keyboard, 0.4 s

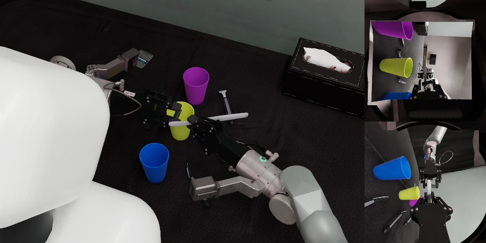R 19 803 599, -73 -2 68, 13 -98 12, 12. L -20 792 614, 96 13 -24, 15 -99 6, 39. Camera 938, 0 80 60, 100 0 0

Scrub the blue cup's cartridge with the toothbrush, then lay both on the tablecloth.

R> d6 r16 w2 i2 e1 j3 x12 L> r1 s1 x39
